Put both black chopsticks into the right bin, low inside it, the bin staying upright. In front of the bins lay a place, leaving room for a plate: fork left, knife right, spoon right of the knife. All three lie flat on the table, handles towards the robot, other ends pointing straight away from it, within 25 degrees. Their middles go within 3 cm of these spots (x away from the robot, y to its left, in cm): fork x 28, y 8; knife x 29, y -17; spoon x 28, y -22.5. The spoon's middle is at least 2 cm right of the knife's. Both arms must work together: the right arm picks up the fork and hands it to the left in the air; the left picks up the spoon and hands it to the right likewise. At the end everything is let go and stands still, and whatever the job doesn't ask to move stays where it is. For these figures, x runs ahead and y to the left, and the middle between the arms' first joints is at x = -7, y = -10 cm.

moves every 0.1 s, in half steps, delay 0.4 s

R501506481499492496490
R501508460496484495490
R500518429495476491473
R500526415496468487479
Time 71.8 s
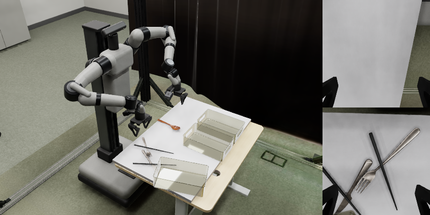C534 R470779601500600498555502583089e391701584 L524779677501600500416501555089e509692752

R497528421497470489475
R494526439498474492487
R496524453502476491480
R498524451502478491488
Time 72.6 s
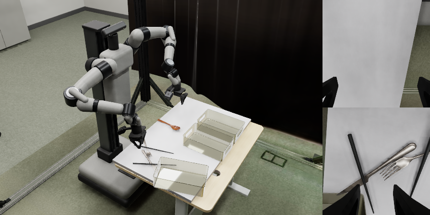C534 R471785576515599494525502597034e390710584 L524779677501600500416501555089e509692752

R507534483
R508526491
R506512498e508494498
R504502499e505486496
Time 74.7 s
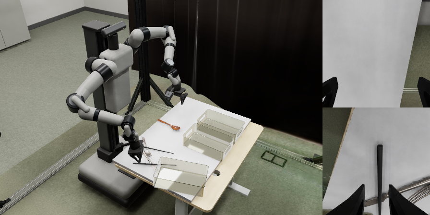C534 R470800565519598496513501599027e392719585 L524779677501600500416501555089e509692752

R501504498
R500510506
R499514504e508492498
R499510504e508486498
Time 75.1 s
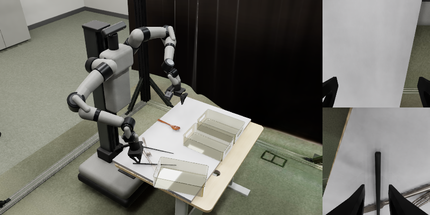C534 R469802566518598497513501599027e393718585 L524779677501600500416501555089e509692752

R501508502
R506504498
R504510501
R501510504
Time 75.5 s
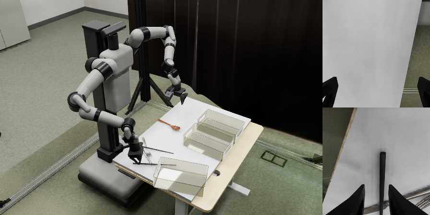C534 R469804566518598497512501599027e393717585 L524779677501600500416501555089e509692752

R502510506e508492500
R501512504e510490499
R501508504
R505506503
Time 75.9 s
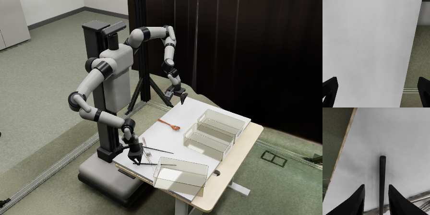C534 R469805565518598496513501599027e394717585 L524779677501600500416501555089e509692752

R505508503
R503510503
R502510506
R502512506e510492499
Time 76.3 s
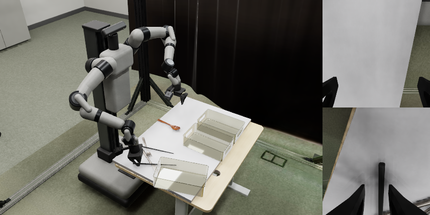C534 R469807565518598497512501599027e395716585 L524779677501600500416501555089e509692752

R500510506e510488499
R501508504
R501512504
R501510504
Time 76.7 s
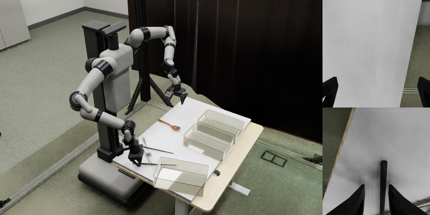C534 R469808565518598496513501599027e395716585 L524779677501600500416501555089e509692752

R500500500
hold
hold
R501502504
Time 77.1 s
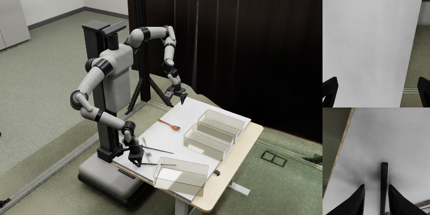C534 R469808565519598497513501599027e397714584 L524779677501600500416501555089e509692752

R504502505502500499489
R504502507502498499489
R502502508502498499478
R502502506502500499484
R502502506500500500495
R501502504500500500495
R501500504502500499495
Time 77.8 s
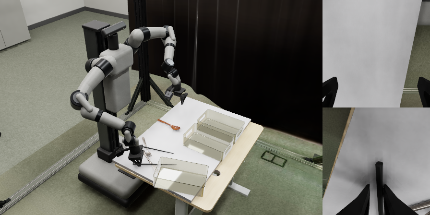C534 R470808565519598497512501599011e397714584 L524779677501600500416501555089e509692752

R500488506
R500476506
R501454504
R497436497
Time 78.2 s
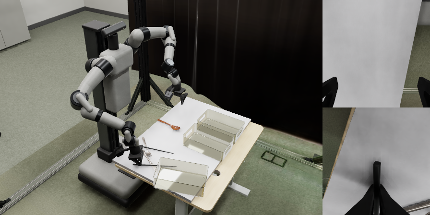C534 R470808565519598496512501599006e397714584 L524779677501600500416501555089e509692752

R496452493e498458499
R496482495e502478499
R495500497
R495504497
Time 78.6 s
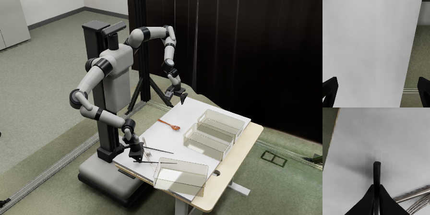C534 R470803567520598500512498599006e396712584 L524779677501600500416501555089e509692752

R496504499
R496504499
R496502499
hold
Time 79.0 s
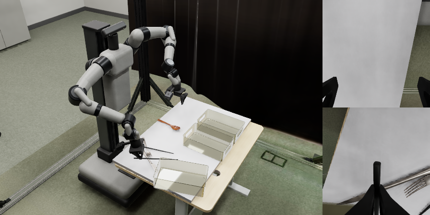C534 R471798566520598498511500599006e395706584 L524779677501600500416501555089e509692752

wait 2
R498478499
R498456501
R505416496498504501495
R515384494498508501495
R550398473496522499495
R581422451495532497495
R604464450499534498495
R611488459502532499495
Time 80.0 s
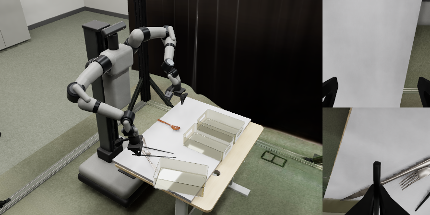C534 R470789567518598499515498599006e395702584 L524779677501600500416501555089e509692752

R611498461501530498495
R607494466503528495495
R597496469501524496495
R590504473501522498495
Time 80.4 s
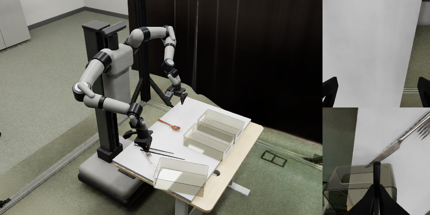C534 R483776555517598491539502592006e405701583 L524779677501600500416501555089e509692752

R567534486502512499495
R550556500e578522531
R531576512e554528526
R515586510
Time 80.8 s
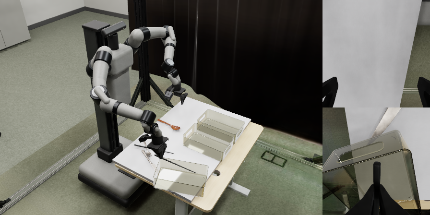C534 R500778546515598488558501581006e426707585 L524779677501600500416501555089e509692752

R513578515
R509570510
R512546511
R515528514
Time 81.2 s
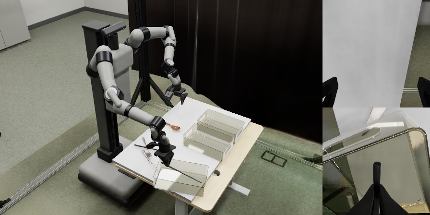C534 R507789542514598487561502579006e440712590 L524779677501600500416501555089e509692752

R514508511501500498516
R507502504499500498516
R507496502499500498514
R506496500e507496504
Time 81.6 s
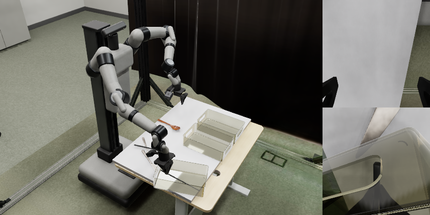C534 R507802543513598488561501579006e446717594 L524779677501600500416501555089e509692752

R506494498e507494504
R506496500
R506496500
hold
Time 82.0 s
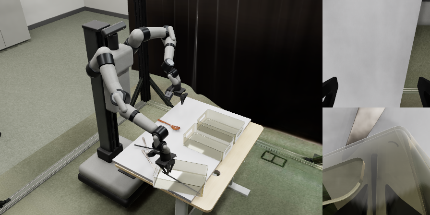C534 R508804545514598489561500579020e447718595 L524779677501600500416501555089e509692752

R503500503
hold
hold
hold
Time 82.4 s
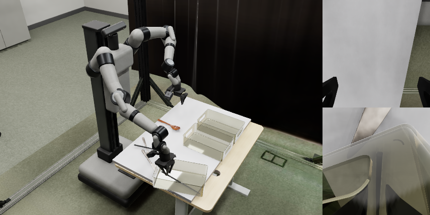C534 R507804544514598488561501579020e447717595 L524779677501600500416501555089e509692752

hold
R500488500
R500478500
R501452496
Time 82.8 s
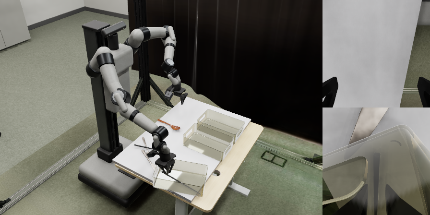C534 R508804544514598488561501579020e447717595 L524779677501600500416501555089e509692752

R497432489
R495418489
R491418490
R479428508499496502500
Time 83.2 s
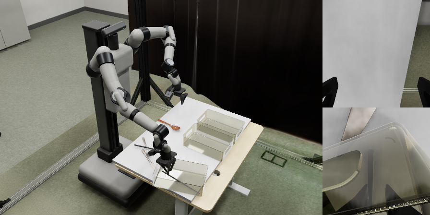C534 R509802547515598490561498579020e446715594 L524779677501600500416501555089e509692752

R471438521499492502500
R455466538499488502500
R445488546496488501500
R433508562498488501500
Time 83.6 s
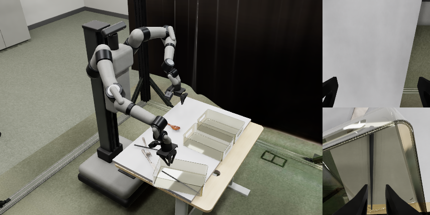C534 R510787546516598490561498579020e440707590 L524779677501600500416501555089e509692752

R424520573499486502500
R418522583499484502506
R417524592499482502506
R414524597499482502505
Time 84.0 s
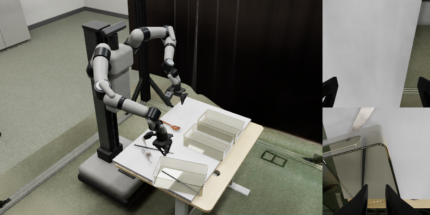C534 R503780556518598490553499585020e426699586 L524779677501600500416501555089e509692752

R414524597499482502500
R415530594498482501500
R418538595498482501500
R433554576501486502500
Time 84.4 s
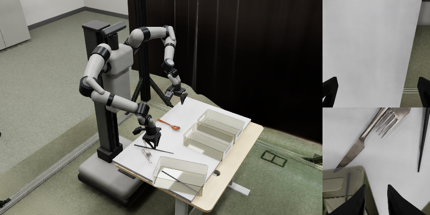C534 R489784575519598493541499591025e409694585 L524779677501600500416501555089e509692752

R451564554501492502500
R471554529
R485536521
R493518511
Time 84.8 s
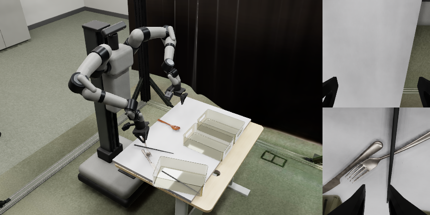C534 R474791595519598494528500596026e399691587 L524779677501600500416501555089e509692752

R495508504
R495504504
R495504504
R495504504
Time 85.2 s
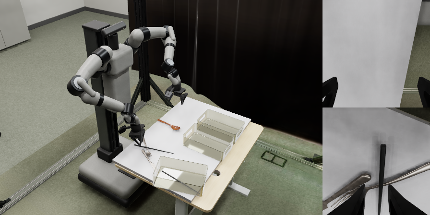C534 R469799599519598495527500596026e397695586 L524779677501600500416501555089e509692752

R496502501
hold
hold
R498512507
R498522513
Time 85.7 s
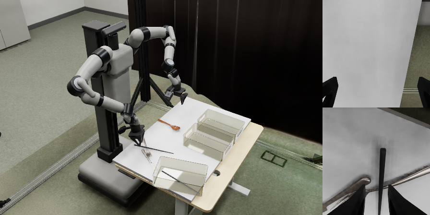C534 R469800599519598494527500596026e397695586 L524779677501600500416501555089e509692752

R496530514501502502500
R499532511
R501526502
R498520501
R499514498500500500487
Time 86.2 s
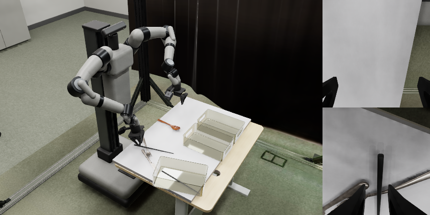C534 R468803601519598494527501596026e397696586 L524779677501600500416501555089e509692752

R499510498500500500487
R499506498500500500479
R502502499500500500488
R502502499500500500495
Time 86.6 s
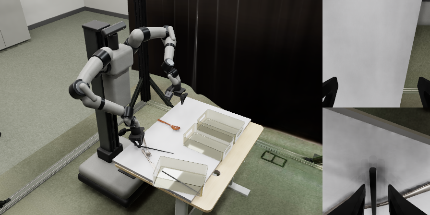C534 R468807602519598494528501596024e399700586 L524779677501600500416501555089e509692752

R500502500502500499495
R500502500502502499495
R499490498
R498478499
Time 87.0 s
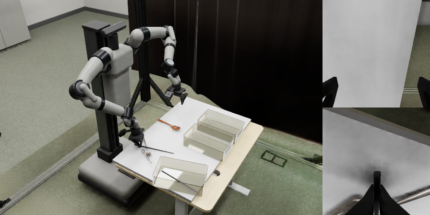C534 R468808602519598494527501596006e399700586 L524779677501600500416501555089e509692752

R499452502
R500432500
R501450498
R501480496
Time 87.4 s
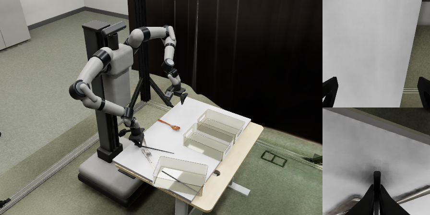C534 R469807602519598495528500596006e399699586 L524779677501600500416501555089e509692752

R498496499
R499496502
R499496502
R497496503
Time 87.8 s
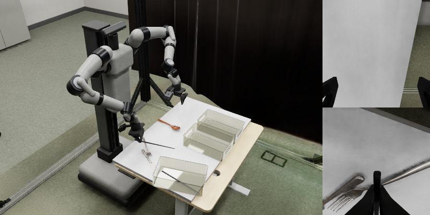C534 R469799602519598494528500596006e397694587 L524779677501600500416501555089e509692752

R497498503
hold
hold
hold
R500478500
